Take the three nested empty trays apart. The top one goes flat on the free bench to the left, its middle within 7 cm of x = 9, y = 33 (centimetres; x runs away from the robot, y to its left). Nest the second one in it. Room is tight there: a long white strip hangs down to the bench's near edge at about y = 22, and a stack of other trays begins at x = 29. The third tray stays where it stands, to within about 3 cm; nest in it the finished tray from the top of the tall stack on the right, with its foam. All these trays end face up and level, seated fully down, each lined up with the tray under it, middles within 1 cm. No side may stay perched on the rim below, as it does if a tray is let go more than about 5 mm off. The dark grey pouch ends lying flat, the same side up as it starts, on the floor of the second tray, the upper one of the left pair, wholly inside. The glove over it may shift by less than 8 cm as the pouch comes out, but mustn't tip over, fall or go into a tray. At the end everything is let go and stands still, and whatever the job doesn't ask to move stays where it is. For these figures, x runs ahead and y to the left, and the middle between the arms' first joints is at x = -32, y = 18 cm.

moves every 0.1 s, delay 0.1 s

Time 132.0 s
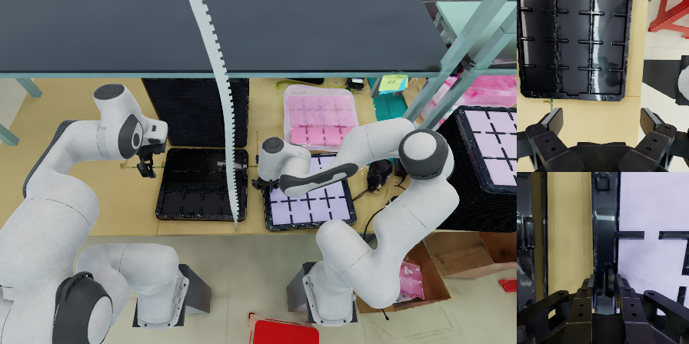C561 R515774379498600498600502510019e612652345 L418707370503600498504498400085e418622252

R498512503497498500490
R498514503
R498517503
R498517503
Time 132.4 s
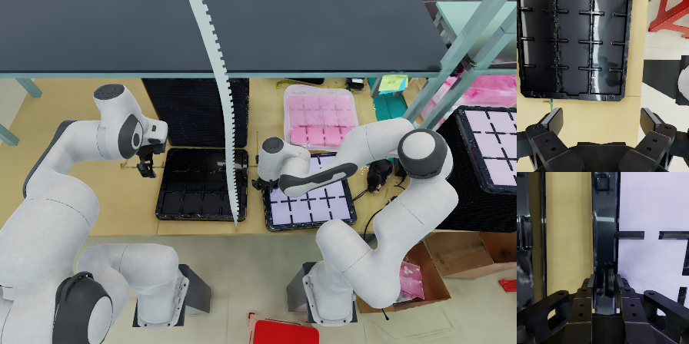C561 R515774379498600498600502510019e612652346 L418707370503600498504498400085e418622252

R498516502
R500500500500500500490
hold
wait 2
R500500500500500500521
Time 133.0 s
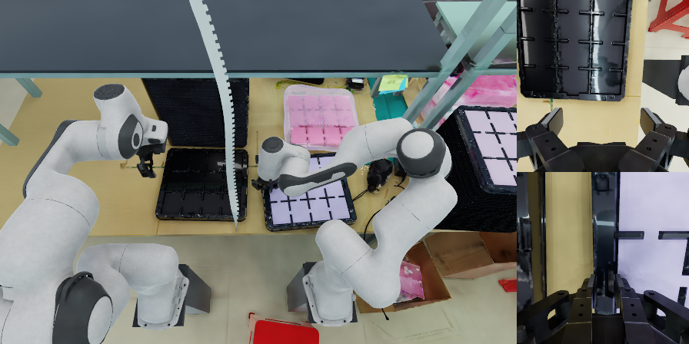C561 R515775379498600497599502510019e612653346 L418707370503600498504498400085e418622252

R500500500500500500521
R500500500500500500521
R500500500500500500514
hold
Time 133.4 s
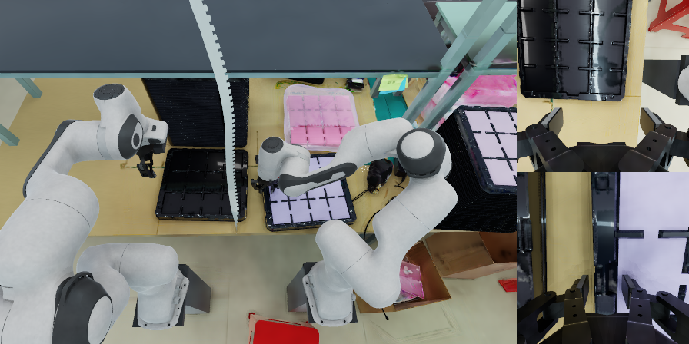C561 R515775379498600498599502510039e612653346 L418707370503600498504498400085e418622252

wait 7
R502493498
R503485496
R505472496
R507461496
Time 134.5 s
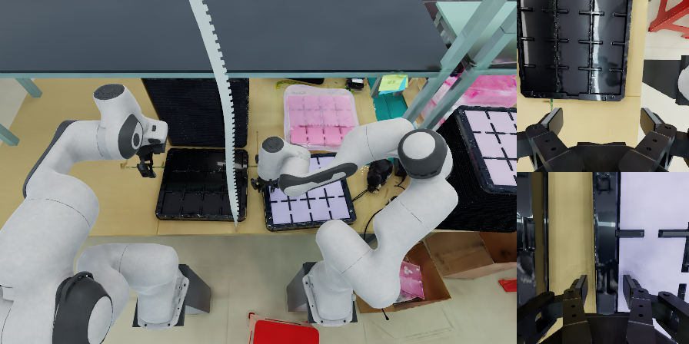C561 R515773379497600498599503509040e613652345 L418707370503600498504498400085e418622252

R523464499500502498540
R537470502500503497540
R540482502500503497540
R547490501499503496533
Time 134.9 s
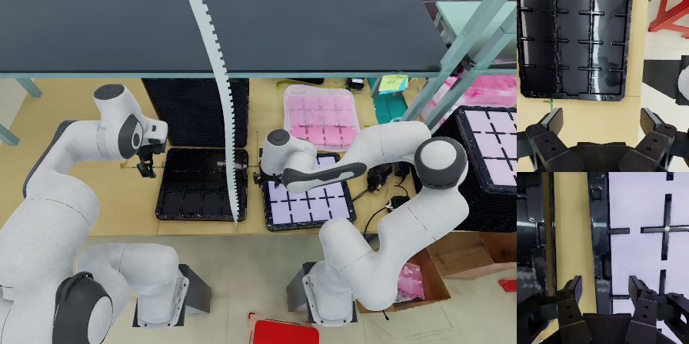C561 R520762380495600499600505505064e620649336 L418707370503600498504498400085e418622252

R549494500499504496521
R551495500499505496509
R542496500499503497500
R543495500499503497500
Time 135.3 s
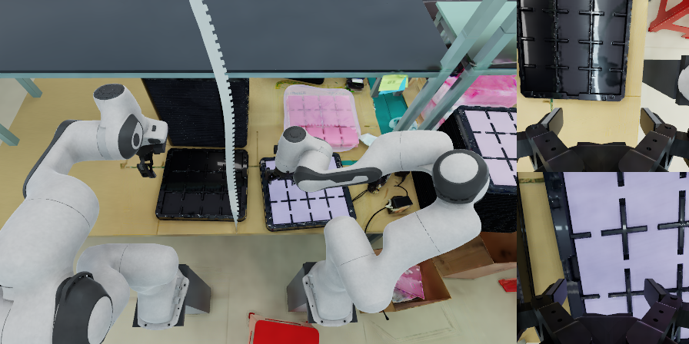C561 R531761381496600499600504499085e626648327 L418707370503600498504498400085e418622252

R544495500499504497500
R548495501499505497500
R540495500499503497500
R541495500499503497500
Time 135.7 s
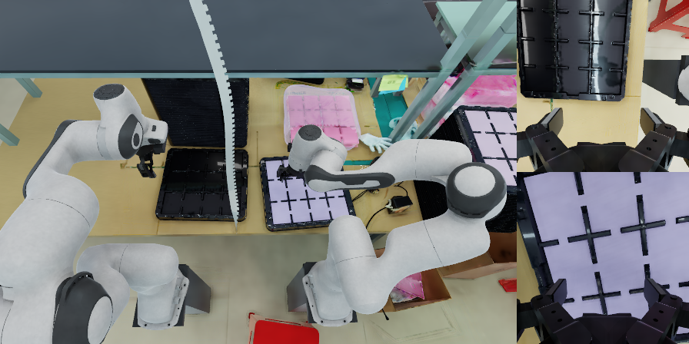C561 R544760383497600500600503492085e631648318 L418707370503600498504498400085e418622252

R542495500499503497500
R546495501499504498500
R538496501499503498500
R540496501499504499500
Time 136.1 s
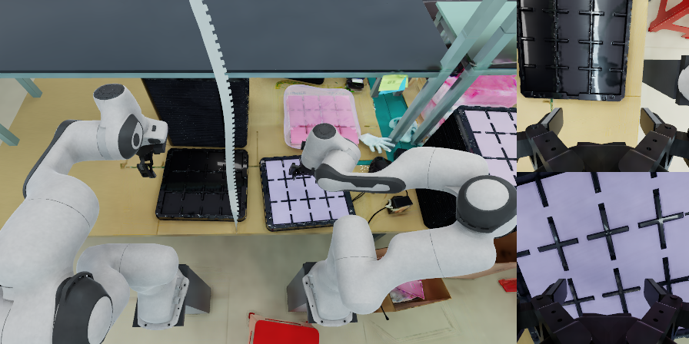C561 R556759384498600501599502486085e634647308 L418707370503600498504498400085e418622252

R541496500499504499500
R545495501499504499500
R537495501499503499500
R539495502499503499500
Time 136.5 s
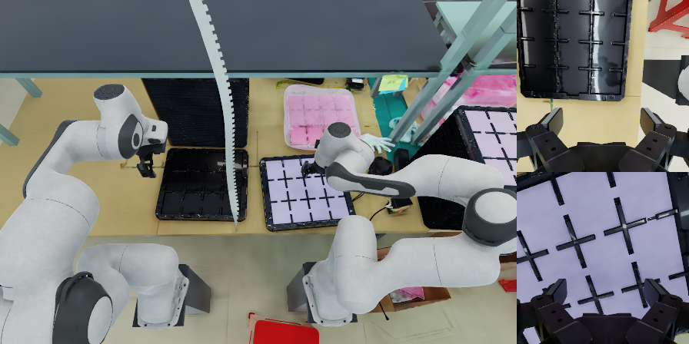C561 R570758385500600501598501479085e636647299 L418707370503600498504498400085e418622252

R540495503499504500500
R544495504499504500500
R538495505499503500500
R539496506499503500500
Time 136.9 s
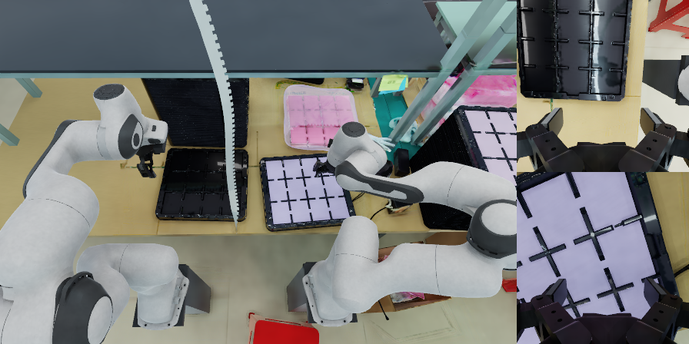C561 R580757386501600501596500474085e636647293 L418707370503600498504498400085e418622252

R540496506499504501500
R545497507499505501500
R537498506499504502500
R539499506499504502500
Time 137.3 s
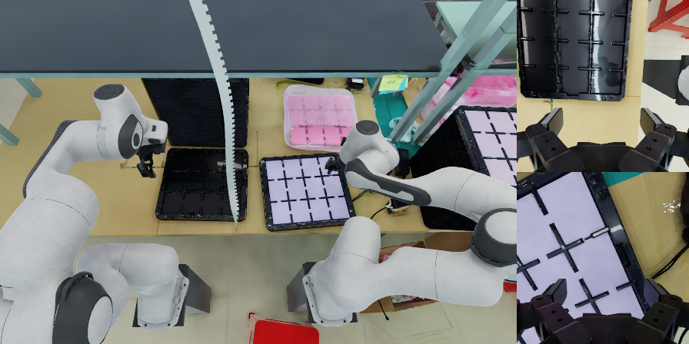C561 R594756387503600501594498467085e637647287 L418707370503600498504498400085e418622252

R540500505499504503500
R544500506499504503500
R537500506499503503500
R538500506499503503500
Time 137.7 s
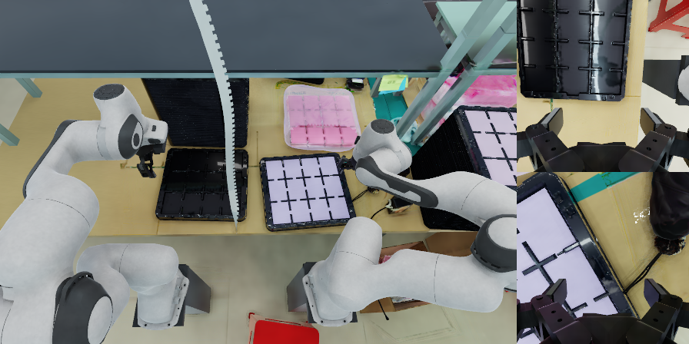C561 R605756388503600501592498462085e637648283 L418707370503600498504498400085e418622252

R539500506499504503500
R544500507499505503500
R536500506499504503500
R535500506499503503500
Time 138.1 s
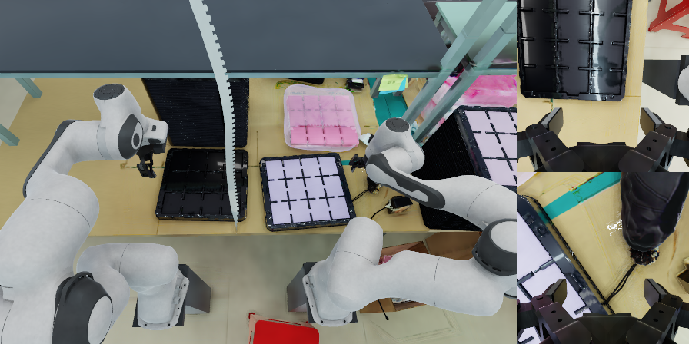C561 R617756389503600501590498456085e638649281 L418707370503600498504498400085e418622252

R531500505499503503500
R529501505499502504500
R526501505499502504500
R522501504499501504500
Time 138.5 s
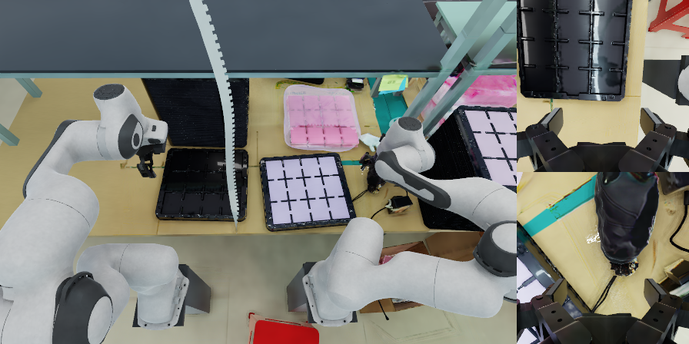C561 R627756391504600501587497451085e638651280 L418707370503600498504498400085e418622252

R515501504499500504500
R511501503499500504500
R509501503499500504500
R509501503499500504500
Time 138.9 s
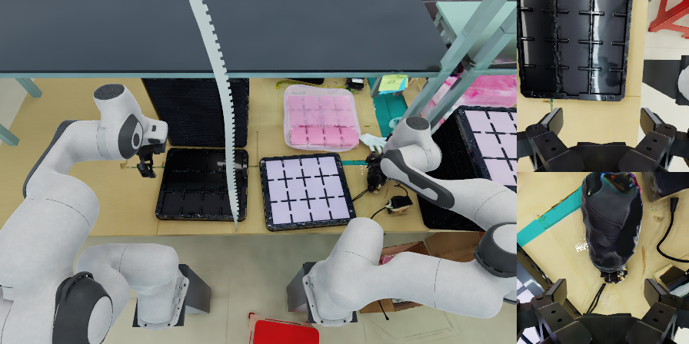C561 R632756391504600501586497449085e639652280 L418707370503600498504498400085e418622252

R509501503499500504500
R510501503499499504500
R509501503499499504500
R505501503499499504500
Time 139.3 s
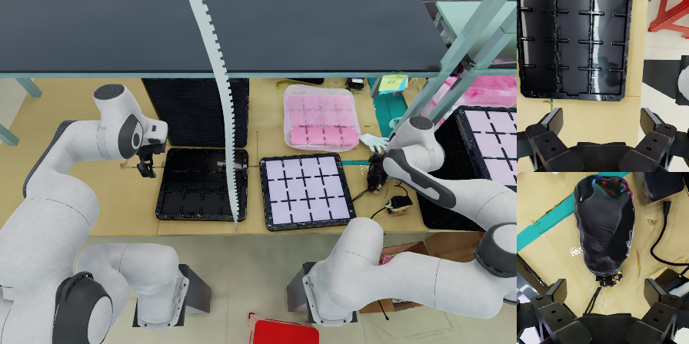C561 R635756391504600501585497448085e639652280 L418707370503600498504498400085e418622252

R502502503499499504500
R500502502499498504500
R499502502499498504500
R499502502499498504500
R499502502499498504500
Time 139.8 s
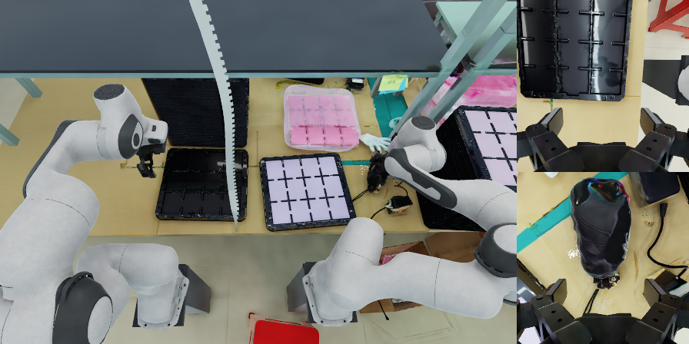C561 R636756392503600501585498447085e639653279 L418707370503600498504498400085e418622252

R499501503499498503500
R499501503
R499501503
R499501502
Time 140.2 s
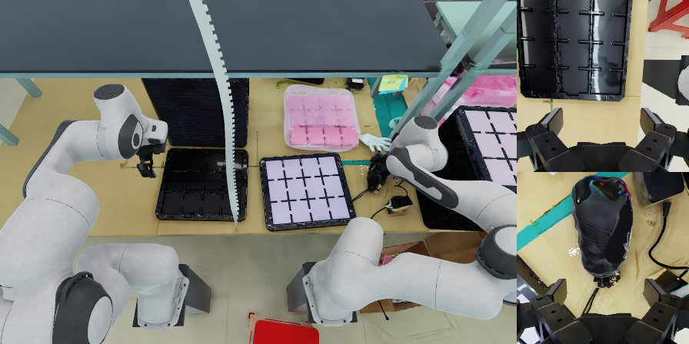C561 R636756392501600500586500449085e641654279 L418707370503600498504498400085e418622252

hold
hold
hold
R502499499
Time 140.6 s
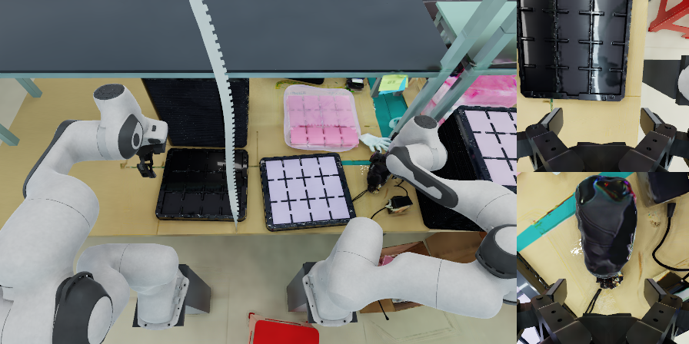C561 R636757392500600500586500449085e641656280 L418707370503600498504498400085e418622252

R502499499
R502499499
R501499499
R501499499
R501499499
R501499499
R501499499
R501499499
R501499499
R501499499
R501499499
R500507498
R500515497
R498525497
R497534497
R497539499
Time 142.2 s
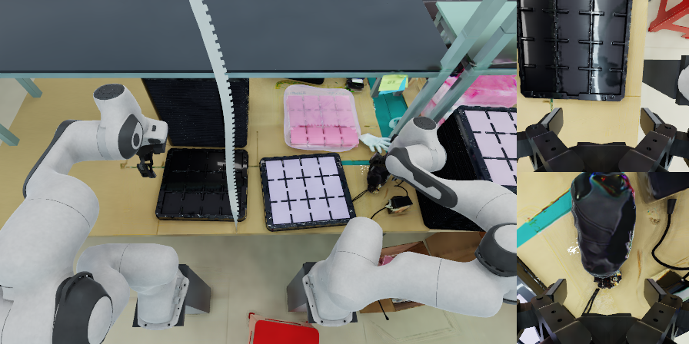C561 R636760391499600498586500449085e641656281 L418707370503600498504498400085e418622252

R496541500
R495541501503500499500
R493541502503500500500
R493539505504500500500
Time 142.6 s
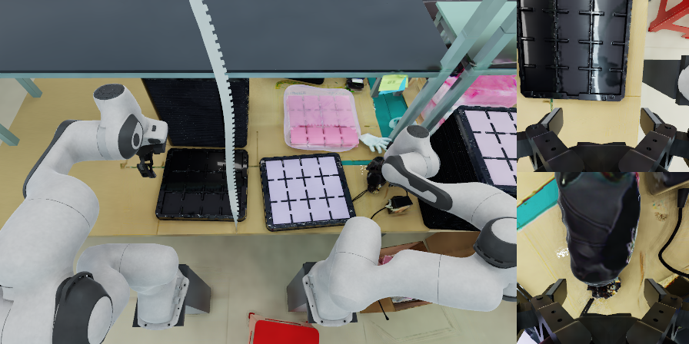C561 R637770389501600497586498450085e643658284 L418707370503600498504498400085e418622252

R493538508504501501500
R495530514504501501500
R499524520504501502500
R504518524504501502500
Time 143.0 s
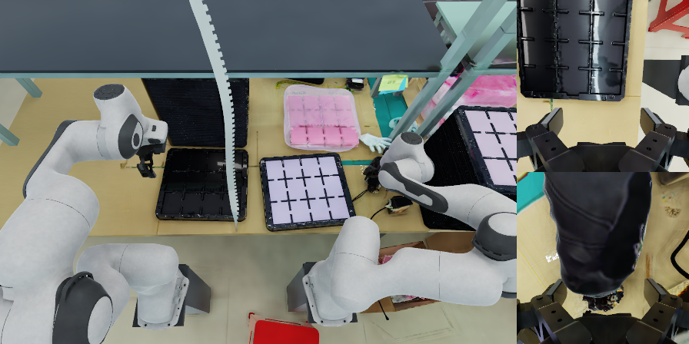C561 R636778388502600496587497450085e644660287 L418707370503600498504498400085e418622252

R508515527504501502500
R509514526504501502500
R509513525504500502500
R505513519503500502500
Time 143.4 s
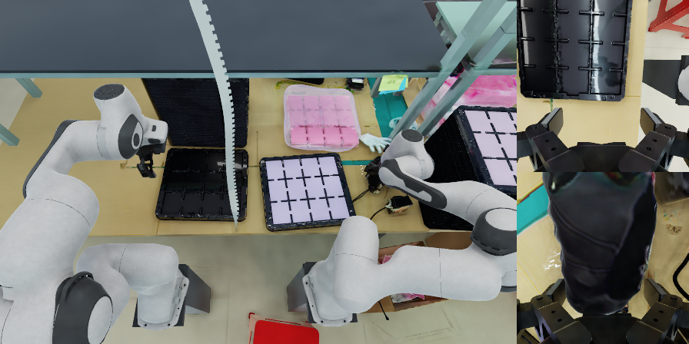C561 R639779394502600497586497449085e645662290 L418707370503600498504498400085e418622252

R501513514503499502500
R498513509502499502500
R497513507502499502500
R496513506502499502460
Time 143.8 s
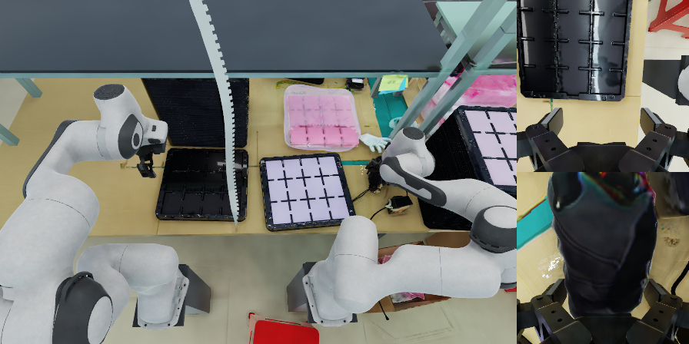C561 R641779396502600498585497448085e646663292 L418707370503600498504498400085e418622252

R496513506502499502460
R496513506502499503460
R496512505502499503460
R496511505502499503460
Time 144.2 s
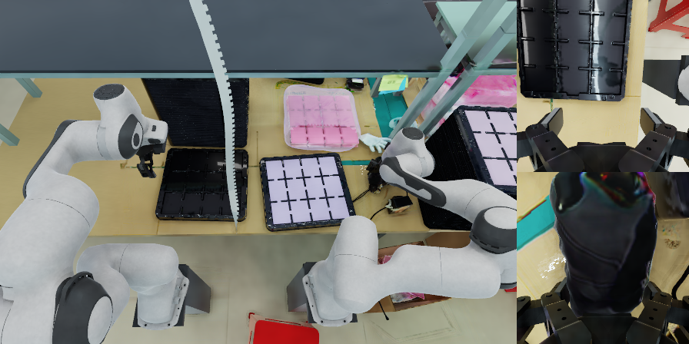C561 R641779396503600498586497449072e646664291 L418707370503600498504498400085e418622252

R496511505502499503460
R496511505502499502490
R496511505502499502490
R496511505502499502490
R496511505502499503490
R496502505502499503490
R496494505502499503490
R495479505502500503490
R495465504502500503490
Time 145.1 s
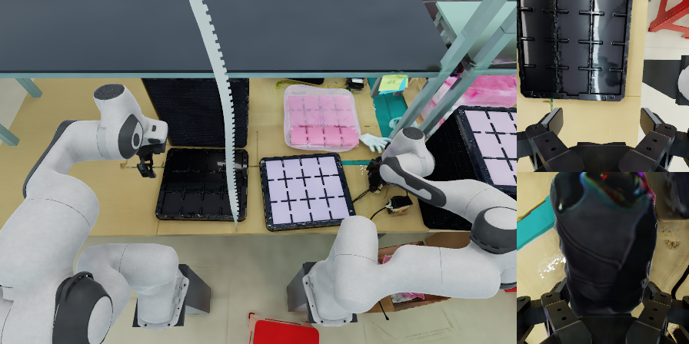C561 R641779397503600498586497449072e646664291 L418707370503600498504498400085e418622252

R493454504502500503490
R491448501502500504490
R490453499502499504490
R490459496501499503490
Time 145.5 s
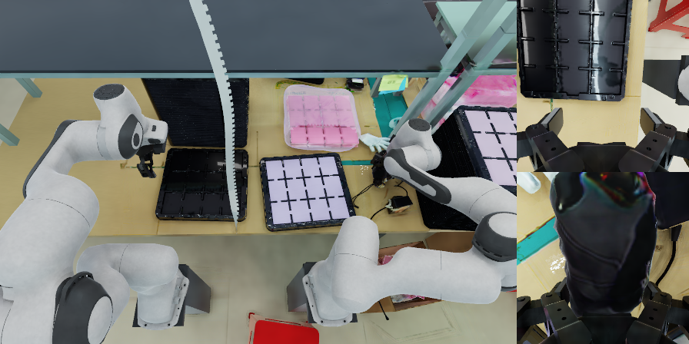C561 R642767399503600499586497449072e646663288 L418707370503600498504498400085e418622252

R489474494500499503490
R488485492
R488493492
R488496492
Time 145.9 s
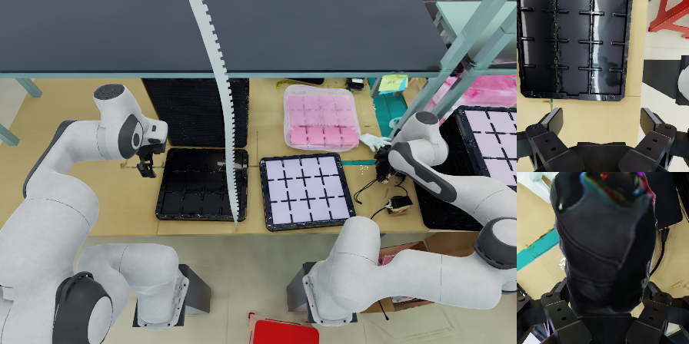C561 R642760400502600500586498449072e645661286 L418707370503600498504498400085e418622252

R489495493
R489495493
R492495494
R496495495
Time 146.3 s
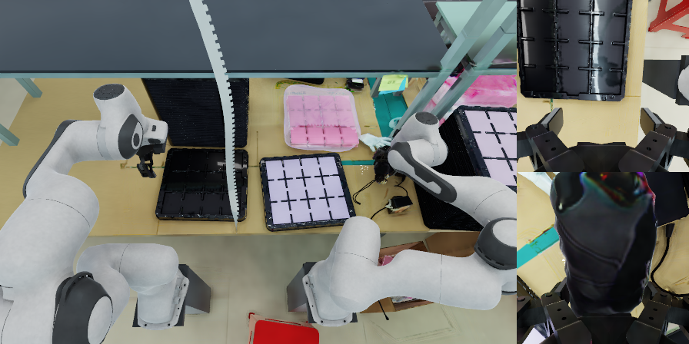C561 R640760399500600500586500449072e645661285 L418707370503600498504498400085e418622252

R499496497
R501498499
R501499502
R500500503
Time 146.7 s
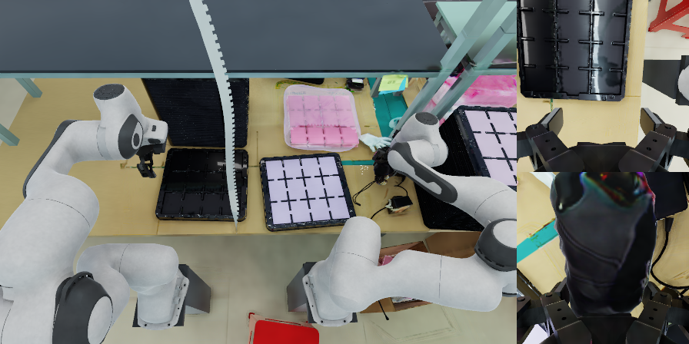C561 R640759397500600499586499449072e644659284 L418707370503600498504498400085e418622252

R500501503
R500502502
R500502502
R500502502
R500502502
R500502501
R500502501
R500501502
